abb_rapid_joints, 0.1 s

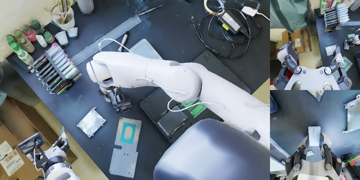R joints -7 -97 -43 -28 -117 -43 -56, 460 -41 12, -19 7 -98, 32 95 0, 35. L joints 88 -85 -93 -126 79 -6 -65, 457 241 217, 80 -12 -59, -14 -99 1, 121. Camera 221 56 1264, 15 -14 -98, -67 -74 0
T_ROB_R: MoveAbsJ [-6.7,-96.8,-42.8,-27.7,-117.4,-43.0,-56.4], vmax, fine, tool0;
T_ROB_R: g_MoveTo 35.2;
T_ROB_L: MoveAbsJ [88.4,-85.5,-92.7,-126.0,78.8,-6.5,-64.9], vmax, fine, tool0;
T_ROB_L: g_MoveTo 120.6;

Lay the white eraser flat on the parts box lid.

T_ROB_R: MoveAbsJ [-2.4,-93.5,-41.5,-35.2,-116.2,-45.3,-54.4], vmax, fine, tool0;
T_ROB_R: g_MoveTo 27.5;
